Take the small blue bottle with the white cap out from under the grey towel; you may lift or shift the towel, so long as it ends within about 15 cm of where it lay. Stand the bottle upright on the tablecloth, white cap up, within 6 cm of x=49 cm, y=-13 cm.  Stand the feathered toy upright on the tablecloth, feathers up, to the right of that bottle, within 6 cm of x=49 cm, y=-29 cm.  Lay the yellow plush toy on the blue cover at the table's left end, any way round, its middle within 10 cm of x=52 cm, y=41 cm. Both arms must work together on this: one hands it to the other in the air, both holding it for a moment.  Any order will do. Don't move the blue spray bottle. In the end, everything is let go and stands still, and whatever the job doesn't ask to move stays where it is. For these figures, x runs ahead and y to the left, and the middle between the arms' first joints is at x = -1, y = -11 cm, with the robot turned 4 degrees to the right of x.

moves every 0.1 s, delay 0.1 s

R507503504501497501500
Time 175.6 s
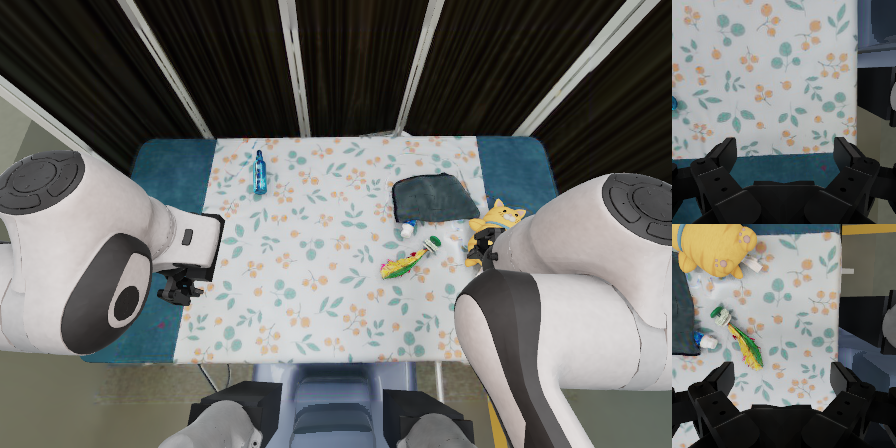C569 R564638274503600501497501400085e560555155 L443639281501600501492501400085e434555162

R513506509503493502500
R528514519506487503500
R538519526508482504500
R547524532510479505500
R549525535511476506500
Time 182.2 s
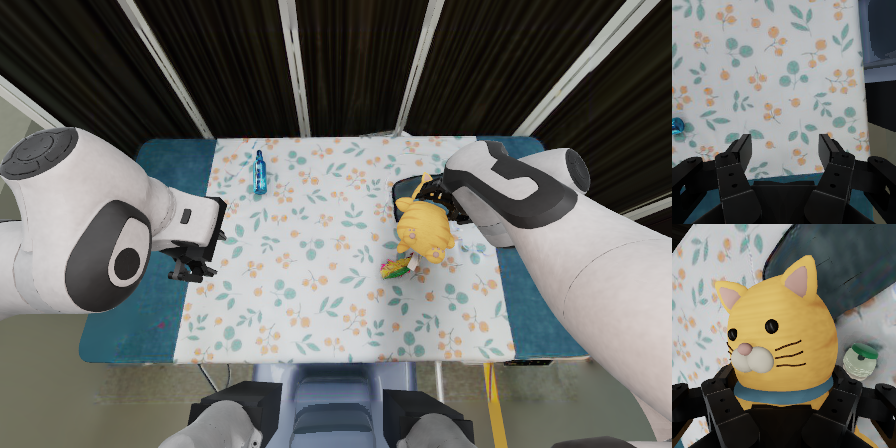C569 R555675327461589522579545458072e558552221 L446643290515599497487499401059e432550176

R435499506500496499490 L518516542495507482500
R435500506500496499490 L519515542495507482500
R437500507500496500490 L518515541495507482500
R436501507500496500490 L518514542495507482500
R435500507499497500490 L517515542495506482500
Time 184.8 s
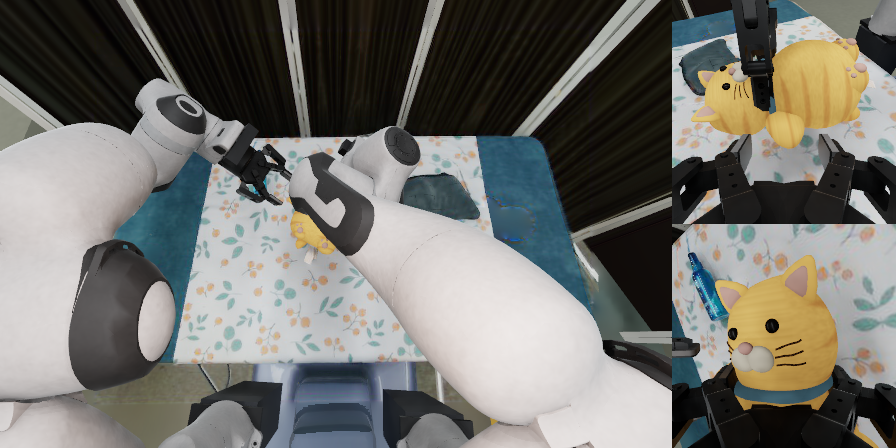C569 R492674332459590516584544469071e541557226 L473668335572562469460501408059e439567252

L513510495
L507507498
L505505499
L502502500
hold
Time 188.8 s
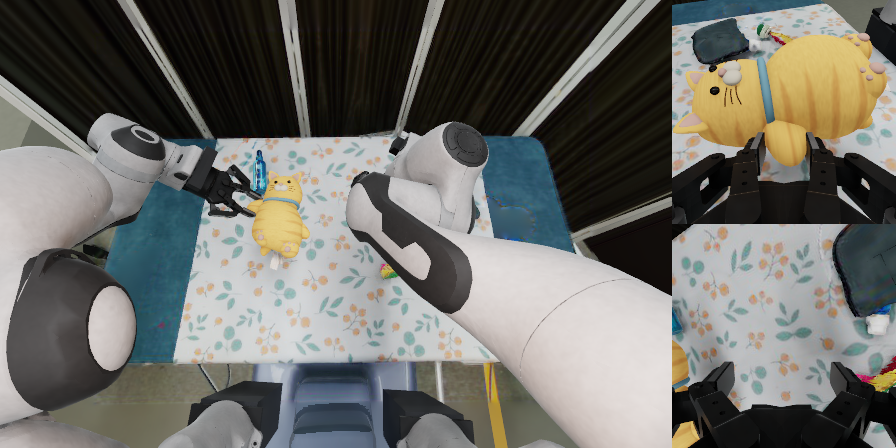C569 R525666325478595521590528467085e556550213 L449673327576563482476502403034e432563247

R538528487503504483500 L440500488500491499490
R537528487504504483500 L439500490500490500490
R533529491503503486500 L438503494500490499490
R531529495503502488500 L438505496500490499490
R526526502502501493500 L437506501500490499490
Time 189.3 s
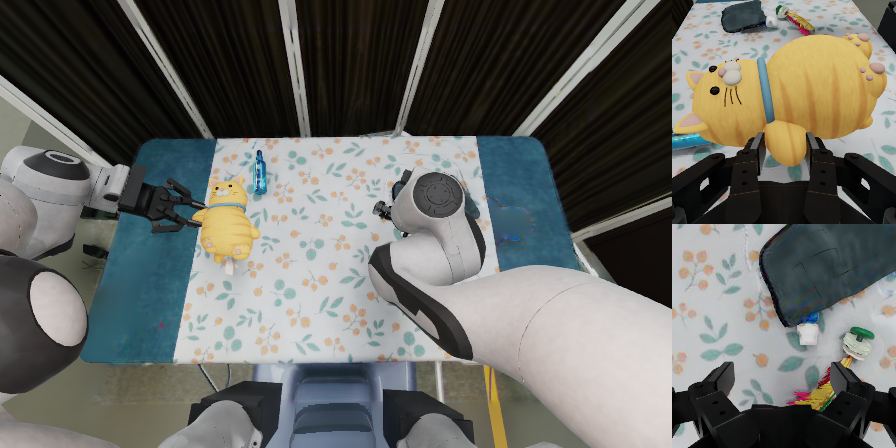C569 R543680319506596527593504463085e556550215 L416674321578562497495501400034e421563245

R521524504501501496500 L437505503500489499490
R513517504 L439506503500490499490
R508511504 L440509503500490499490
R502504502 L445514504500492499490
R501502500 L447518505500493499490
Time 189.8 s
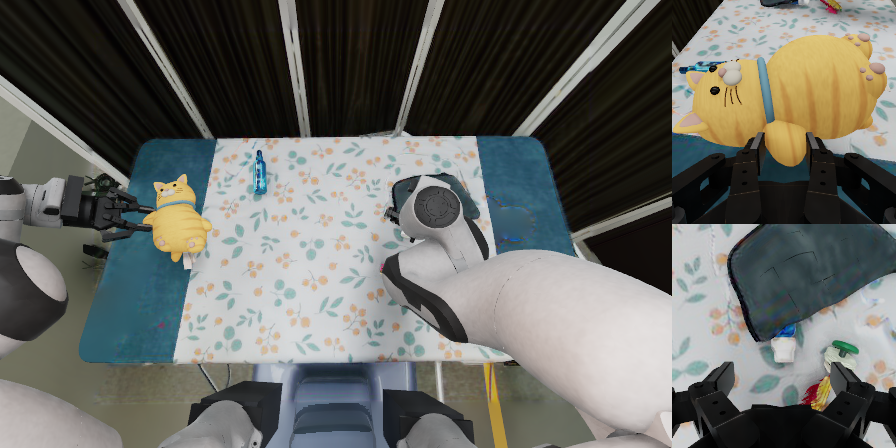C569 R551689320512595528592500462085e553553222 L383679321577562512514501401034e408572250

L452525505501494499490
L455527505501494499490
L465527504500496499490
L471524505500497499490
L483520504
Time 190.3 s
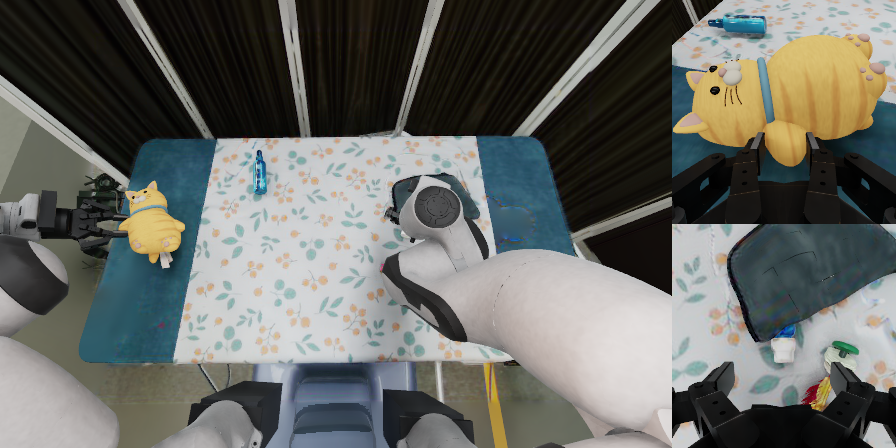C569 R551689320512595528592500462085e553553223 L360693322576562519524501403034e395587255

L489517502
L495510501
L497506502
L499502502
hold
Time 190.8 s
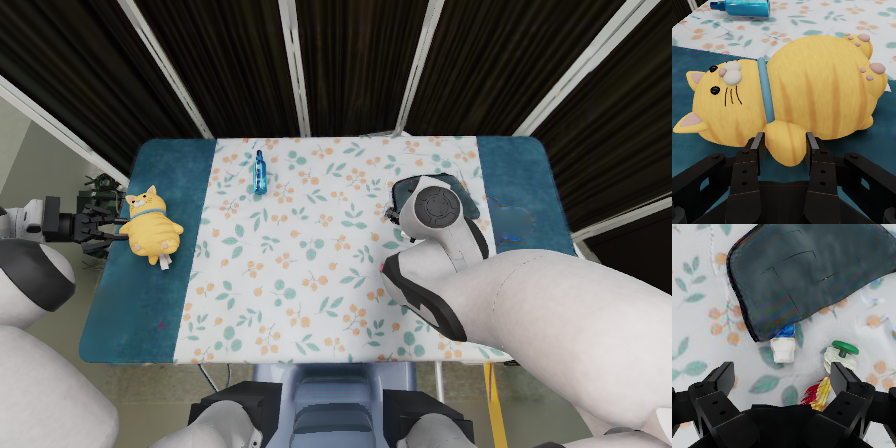C569 R551690320512595528592500462085e553553223 L356700322576562520525501403034e391594257

hold
hold
hold
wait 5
R501506501500500501467 L500500500500500500531
R501511501500500501467 L500500500500500500531
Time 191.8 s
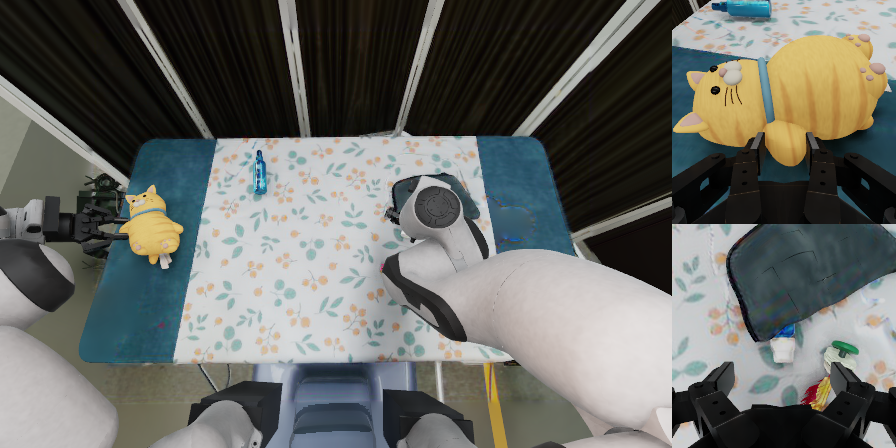C569 R551690320512595528592500462083e553554224 L356700323576562520525501403034e390594257

R502523504500501500470 L500500500500500500531
R501529506500501500480 L499500500500500500523
R502532509500501500490 L496497498500500500515
R503530509 L492494498500500500507
R502523508 L486486494
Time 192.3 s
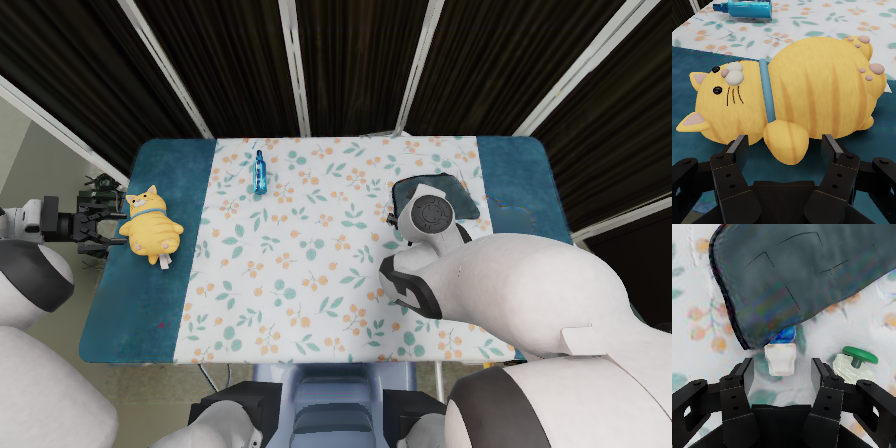C569 R552703322512595527592500460052e548560234 L355699323576561521525501403065e390594256

R500518507 L481480491
R500511505 L484470485
R500506503 L490464482
R499502501 L499458477
L504457475
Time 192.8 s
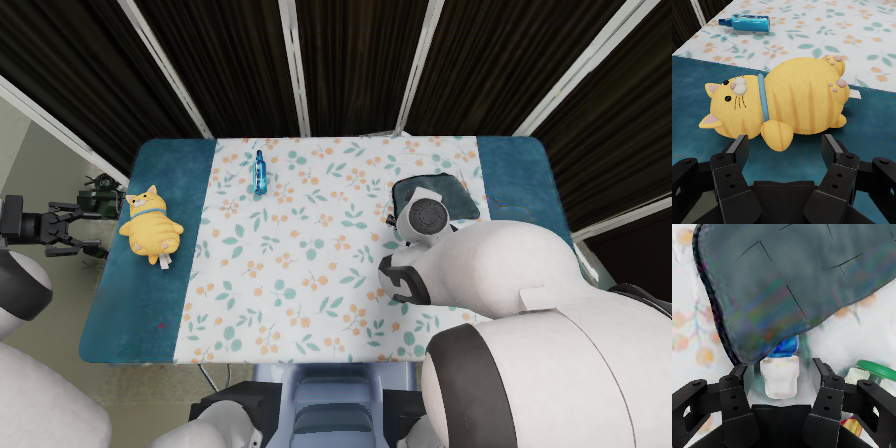C569 R553710325512595527592500460052e547565241 L347685317576561521525501403065e389589251

L506460475
L506463477
L505475484
L504484489
L503496495
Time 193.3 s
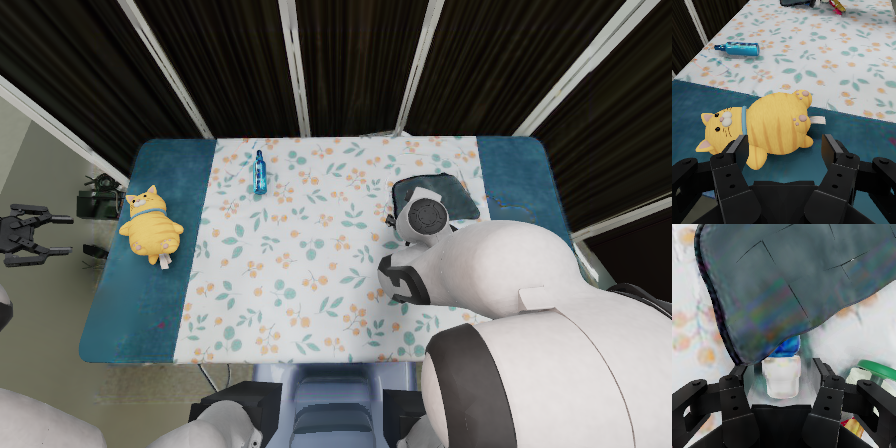C569 R553710325512595528592500461052e547565241 L349666306576561521525501403065e394575243

L502500498
hold
hold
hold
R500500500500500500460
R500500500500500500460
